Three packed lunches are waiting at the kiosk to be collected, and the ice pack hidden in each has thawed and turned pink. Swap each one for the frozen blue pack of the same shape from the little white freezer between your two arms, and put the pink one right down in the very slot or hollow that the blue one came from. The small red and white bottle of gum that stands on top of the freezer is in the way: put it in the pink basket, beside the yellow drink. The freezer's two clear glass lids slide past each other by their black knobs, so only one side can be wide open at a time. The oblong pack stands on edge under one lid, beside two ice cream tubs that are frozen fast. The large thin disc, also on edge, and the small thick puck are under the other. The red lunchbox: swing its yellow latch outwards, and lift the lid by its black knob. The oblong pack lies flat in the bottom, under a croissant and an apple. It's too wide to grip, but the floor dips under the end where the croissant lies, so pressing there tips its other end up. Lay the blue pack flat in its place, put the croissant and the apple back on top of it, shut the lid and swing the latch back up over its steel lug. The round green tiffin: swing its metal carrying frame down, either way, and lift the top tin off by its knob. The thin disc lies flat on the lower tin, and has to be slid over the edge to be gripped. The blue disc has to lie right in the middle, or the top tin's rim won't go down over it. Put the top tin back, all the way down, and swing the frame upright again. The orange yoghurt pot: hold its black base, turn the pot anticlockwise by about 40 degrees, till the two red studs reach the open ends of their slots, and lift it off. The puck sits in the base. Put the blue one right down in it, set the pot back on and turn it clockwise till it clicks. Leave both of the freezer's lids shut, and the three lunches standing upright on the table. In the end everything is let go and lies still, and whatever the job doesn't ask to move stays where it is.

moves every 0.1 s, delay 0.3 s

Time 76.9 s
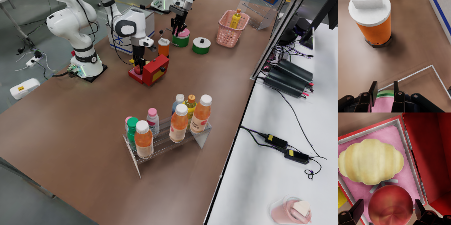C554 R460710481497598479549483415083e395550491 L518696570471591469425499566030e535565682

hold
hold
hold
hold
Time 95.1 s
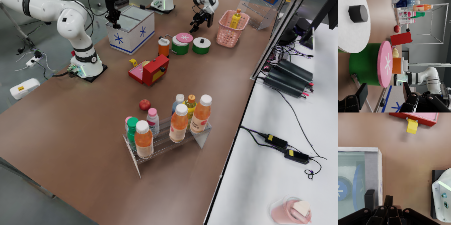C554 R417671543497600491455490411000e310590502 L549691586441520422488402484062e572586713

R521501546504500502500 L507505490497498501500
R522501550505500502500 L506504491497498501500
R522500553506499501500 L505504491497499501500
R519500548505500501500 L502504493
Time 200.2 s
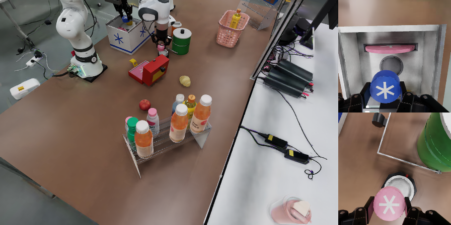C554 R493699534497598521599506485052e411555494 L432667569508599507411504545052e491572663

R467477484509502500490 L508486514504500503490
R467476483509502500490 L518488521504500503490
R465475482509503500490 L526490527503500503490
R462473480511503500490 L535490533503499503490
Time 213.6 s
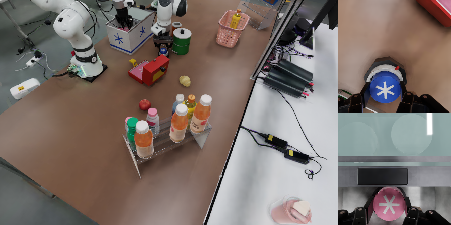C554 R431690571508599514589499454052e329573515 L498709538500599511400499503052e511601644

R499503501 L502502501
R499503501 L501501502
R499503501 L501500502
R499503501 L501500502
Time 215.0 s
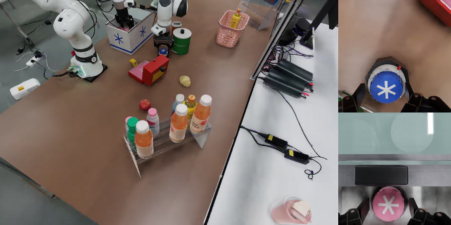C554 R430692570506599514589501454067e330572515 L499710538500600509400500503068e512601644

R501498501 L497497499
R501498500 L498498500
L498499500
R501489499 L499490500
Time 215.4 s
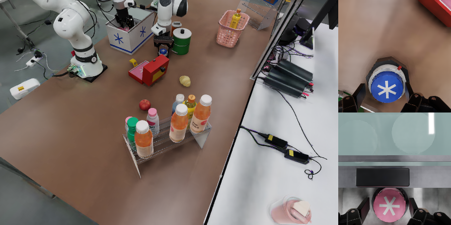C554 R430691571506599514589501454067e331571515 L499710537500600509400500503068e512601644

R501479499 L499480500
R501464498 L498475503
R499453496 L496475506500497500500
R498447494497500498500 L495478510500496500500
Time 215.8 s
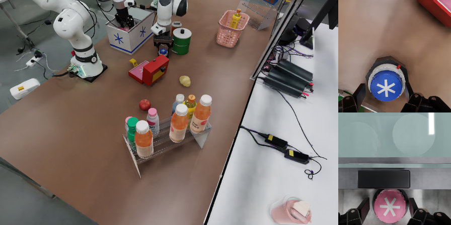C554 R431690572506599515589502454067e330571514 L499708538500600510400500503068e512599645

R496457493496501497500 L495486512500496501500
R495457491495501497500 L489481530500490501500
R495456489495502497500 L482474546500484501500
R496462489495502497500 L480469553499482501500
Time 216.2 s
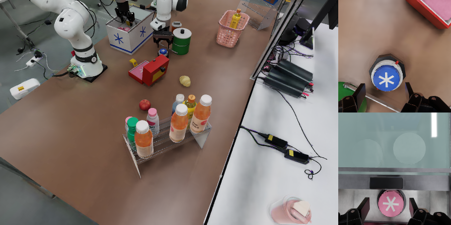C554 R432678574504598518589504456067e328571511 L498700538501600509400501502068e511594647

R497469490496502498500 L482467556498483500500
R496478489496502498500 L486468555498484500500
R496486489496502498500 L492478544499488500500
R496487489496503498460 L492481541499488500478
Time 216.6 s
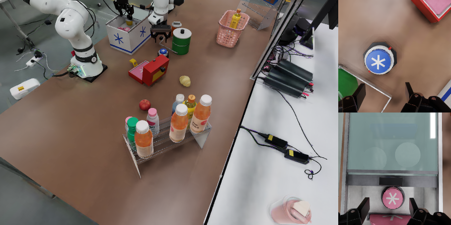C554 R432669574505598517590503456067e324574508 L493694546500600509401501489068e511586652

R495486489496504499460 L490482539498487501478
R495484490495505499460 L486480540497486501479
R495486490495504499464 L489484533498489501500
R496486492495508499466 L490481535498488500493
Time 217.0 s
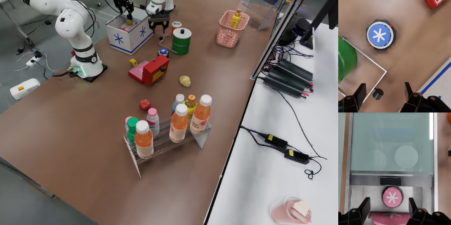C554 R432665574505598517590503456049e323575508 L488685559500600509403502476050e509571663

R498487493495512499476 L489479536497487500493
R499486493495515500488 L487476539497485501494
R500488492495513499500 L490481532497488501500
R502490492495514499500 L490479534497488500494
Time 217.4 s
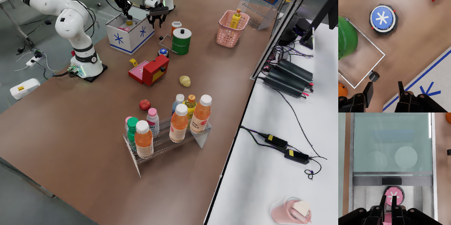C554 R432663574505598517588504452006e323575508 L485680567500600508406503467042e507565670

R503493492494516500500 L490479535497487500494
R503494493494518500500 L487477538497486500494
R503496493494515499500 L490482531497488501500
R503496493493516499500 L489483534496488500492
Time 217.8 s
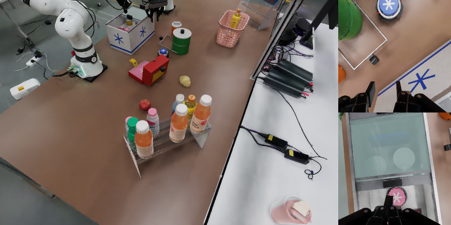C554 R432661576505598517581506441000e323576509 L481672578500600507411503455033e504558681

R503497494493517499500 L488484537496486500492
R503497495493519500500 L485484541496484500493
R503497493493515499500 L489488533497487500500
R503496493494515499500 L488489535496487500492
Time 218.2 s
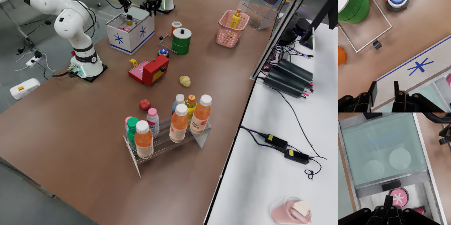C554 R433660577505599516573507432000e323576511 L477667586499600507416503446028e502553690

R503496494494517499500 L486491537496486500492
R503496495494519499500 L483492542496484500493
R502497494494515499500 L487494534496487500500
R503497494493515499500e494513512 L487492535495487499492
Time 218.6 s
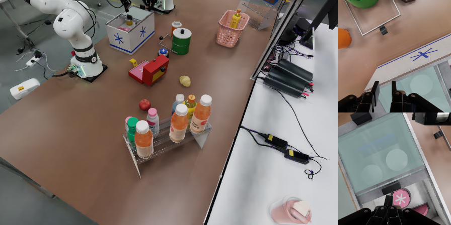C554 R433660579505599514562508422000e324577515 L473663597499600506423503436020e499550701

R503497495494517499500 L486492536495485500492
R503497496494519500500 L484491541495483500492
R502497494494515499500 L487493533496487500500
R503497494493516499500 L488496534495487499492
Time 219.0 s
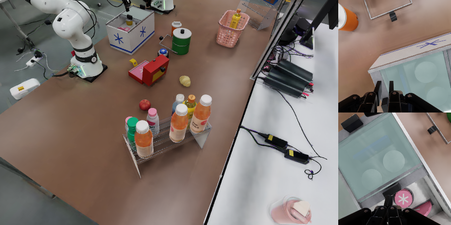C554 R434660580505599512551508414000e324578517 L468662607500600505432504426012e495548712

R503497495493517499500 L487499536496486500492
R503497495493518500500 L485502538496485500493
R503497494493515499500 L488502533496487500500
R505497495493519499500 L493500521496491500500
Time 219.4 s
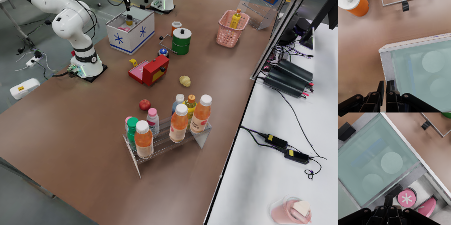C554 R435660582504599511536509407000e326578520 L463660619500600504444503417001e493548725

R505497497493523500500 L498499510496494500500
R506497499493527500500 L499498502496496501500
R506497500493529500500 L498499499497497501500
R507497500493530500500 L497499498497498502500
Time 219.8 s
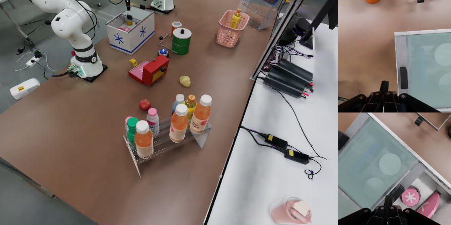C554 R436660584503600509520509402000e327579524 L460661628501600503452503412001e491549732

R507497501493530501500 L497499498497498502500
R506499501493529501500 L498499499497499501500
R506501502493527501500
R504502500494522500500
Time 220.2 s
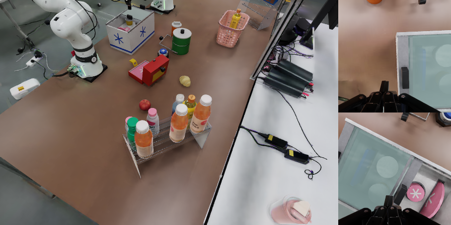C554 R438659586501600507493507400000e330580528 L460661628500600502454502411001e491550734

R503504500494520499500
R503505500495519499500
R502506501495519499500e498517514
R502505500496516499500e497516513
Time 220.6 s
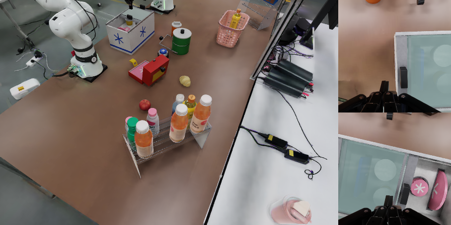C554 R439660588499600504473504404000e332581533 L460661628500600500454500411001e491550735

R501503499496512499500
R500501498497508499500
R499500497497506499500
R499499497497504498500
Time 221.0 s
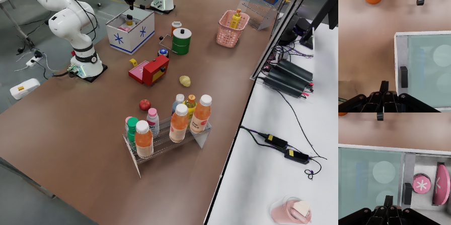C554 R440662589498600502459501409000e334582535 L460661628500600499454500411001e491550736

R499500497497504498500
R500499497498503498500
R501500497498502498500
R502499497
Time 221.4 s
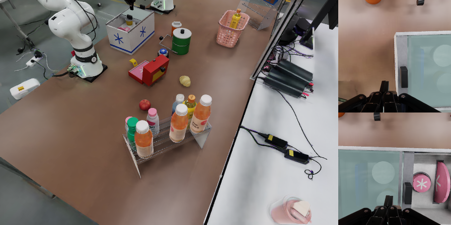C554 R440662589498600501456500410000e334583536 L460661628500600499454500411001e491550736

R502499498
hold
hold
R499499501
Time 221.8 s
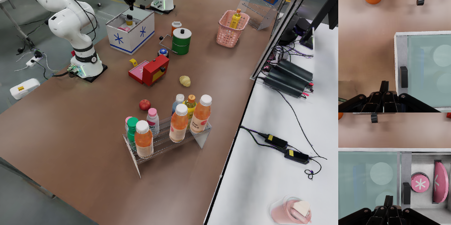C554 R440662589500600499454499411000e332586537 L460661628500600499454500411001e491550736

R498499501
R498499501
R499514501
R499529501
R500538500
R499532493 L500516498
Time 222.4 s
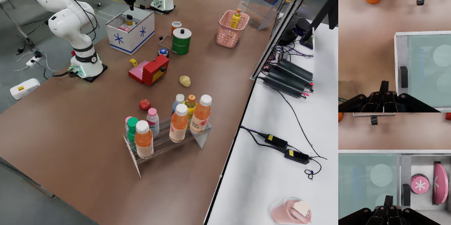C554 R440662589500600499454499411000e332587538 L460661628500600499454500411001e491550736

R498521487 L500531497
R497510485 L501539498
R491505476501498498500 L499531495
R484503466501497497500 L498518491
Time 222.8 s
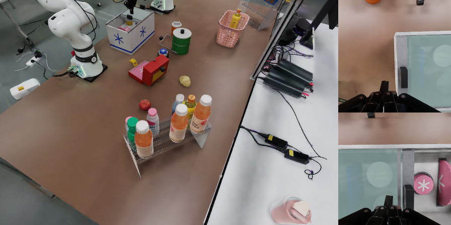C554 R439670589498600499453498412000e332588539 L460662628500600499454499411001e491550735

R479502456501497497500 L497506486
R482502461501497497500 L498500486
R481504457500497496500 L493497475
R481505453499497496500 L487497465
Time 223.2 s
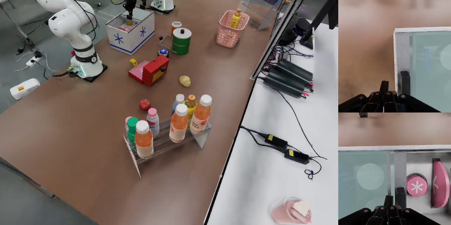C554 R437671584497600500452498412000e330588537 L459671627499600500454499411001e491549729

R479506447498498496500 L482498455
R483506454498498496500e471510466 L483500460
R481506451497497497500e471512463 L480500455
R480506447497497497500 L479500453
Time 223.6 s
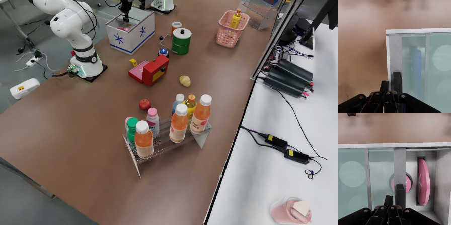C554 R431670574497600502452501412000e322589528 L456671621500600499454499411001e492549722

R479506443496497498500 L478499450
R482506447495497498500 L481499457
R487506457495497498500 L483499460
R493506468494497498500 L486498466
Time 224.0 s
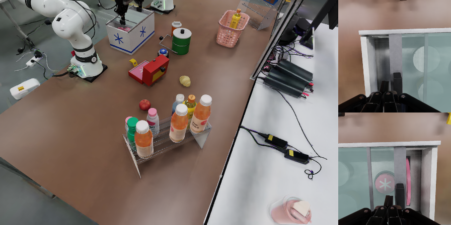C554 R426670565498600505452503412000e316591519 L451671611500600499454499411001e493549709

R496506475494497498500 L488497469
R498506478494498499500 L490496473
R498506478494498499500 L492496476
R498507479494498499500 L494496480
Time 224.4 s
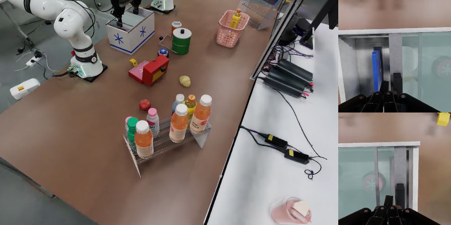C554 R423670559499600505452504412000e312594514 L447672603499600499454499411001e495551699

R498506481495498499500 L495495482
R498504487497498499500 L495495483
R499502493 L495495483
R500500497e498506502 L495495483
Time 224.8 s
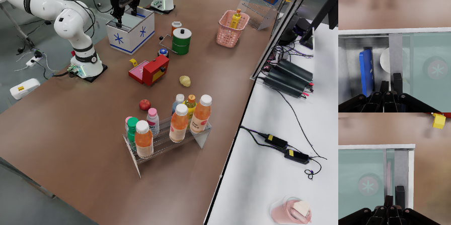C554 R423670557499600502453502412000e311594513 L444672598499600500454499411001e496553693

R501500498e499505504 L496495485
R501501498 L497495488
R500501498 L499495490
R500502498 L500495492
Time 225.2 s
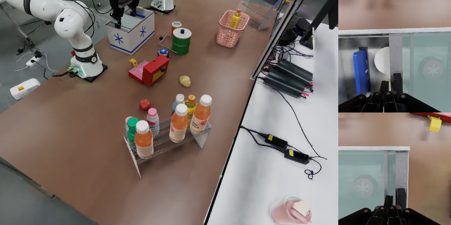C554 R422671554501600500455500411000e310595512 L443672595499600500454499411001e497554690

R500502499 L500495492
R500502499 L500495493
R500502499 L500497495
R500502499 L501498497
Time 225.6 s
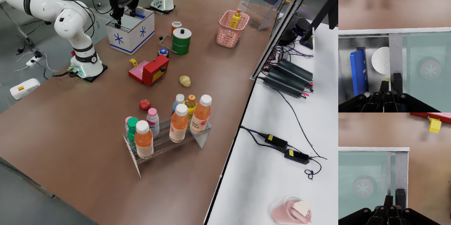C554 R422671554501600500455501411000e310596512 L442672594499600500454500411001e497554688

R500502499 L501499498
R500502499 L501499498
R500502499 L501499498
R500502499 L500499498
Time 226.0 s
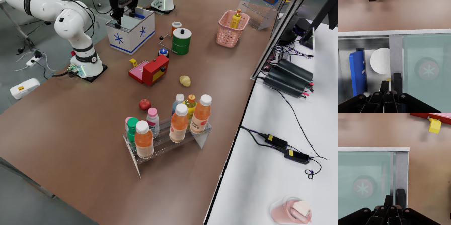C554 R422671554501600500455500411000e310596512 L442671593500600501454501411001e497555688

R500502499 L500499498
R500502499 L500499498
R500502499 L500499498
R500502499 L500499498
R500502499 L500499498
R500502499 L500499498
R503487505 L504484505
R507472512 L507469511
R515471509505501504500 L520468504498505500500
R523473506510501506500 L532469497497512500500
R528480504513501507500 L540479497498515499500
R530485501517501509514 L544493496499518499500
R530490502520501510500 L543503495499519499500
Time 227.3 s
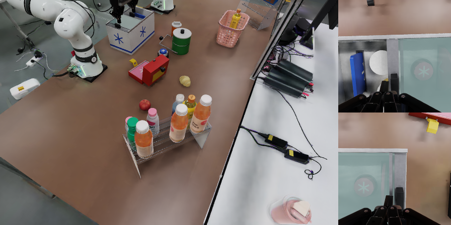C554 R424666553499600503454502411000e311595515 L445664589500600496451497413000e497554690

R526493506520502510500 L537508496499518499500
R527494507523503509492 L535512493498519499500
R530495507525504508491 L534516491497521499500
R530495508523504506492 L530518493498519499500
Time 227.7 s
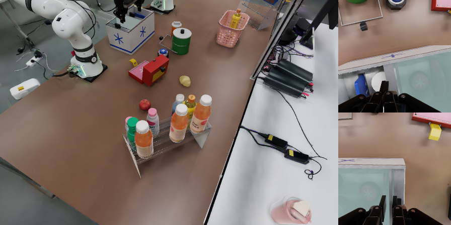C554 R431663547493599514454509412014e317590520 L457661582501600492437494422000e499553692

R533496505524505505500 L530522489498520498500
R536496503525506504500 L529526485497521498500
R535496504522506503500 L524525487498519499500
R537495500523506503514 L523527484498520499500
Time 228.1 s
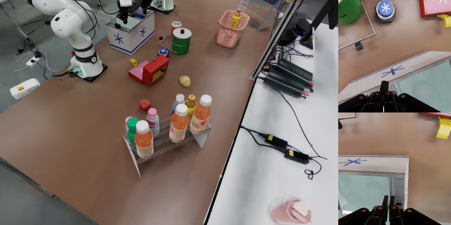C554 R436663544488594531452522415005e325580522 L467662575500599486425491435001e501553690

R539495498524507503500 L523528481497521498500
R538495499522507503500 L519524483498519499500
R540496495523508503492 L517524479498520499500
R542497491525508502492 L516525474497521499500
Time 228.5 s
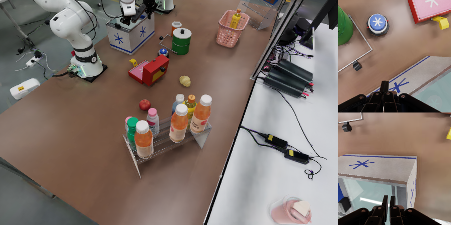C554 R441662541487586548450536421018e335572522 L474668568499598481414489450000e505555685

R540497492522508501493 L513522478498519499500
R541497487523509500500 L512524475498520499500
R542498483523509500500 L511525471497521499500
R539498485520509500500 L508522475497519499500
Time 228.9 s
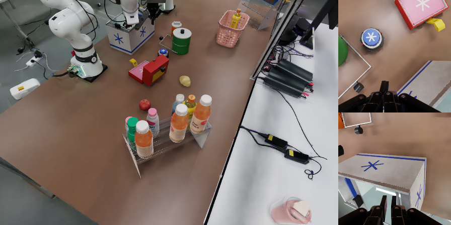C554 R446661536488576564447550431010e347563519 L480673559497597477406489467000e509559679

R540498480521510498505 L506524472497520499500
R541497476522511497505 L504525469497521499500
R539496479519510497500 L502521474498519499500
R539496474520510497500 L500522470497519500500
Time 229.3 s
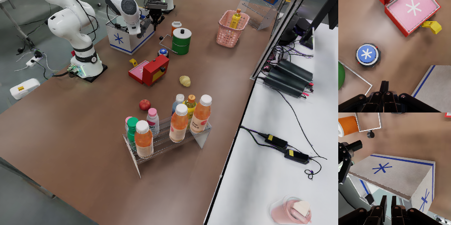C554 R451661531492565576446561442011e358556514 L483678551494596473402489482001e513564672

R539496471521510496500 L499523466496521500500
R537497473519510496500 L497520470497519500500
R536499465518511494506 L494521468497519500500
R534501459518511493506 L490522465496520500500
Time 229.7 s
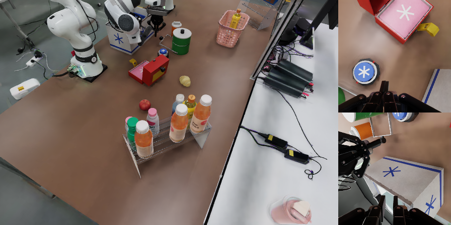C554 R455661524500552585448573456015e368552506 L484683541491595471400491500001e517571665

R532501459516511493506 L487519467496519500500
R527509455512510493500 L483519466496519500500
R522517452509509492500 L480519465497520500500
R516523449506508492500 L478518464497520500500
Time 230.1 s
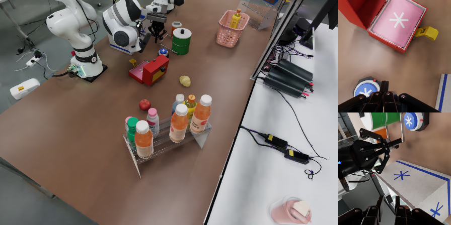C554 R460659514512537592454584473021e378549496 L485689529487594468402493520001e520582656

R513521460505505496500 L482513474499515501500
R508529462502504499512 L482513473498515501500
R505537464499502500512 L482514472498517500500
R503545461497502500510 L481514468497519500500
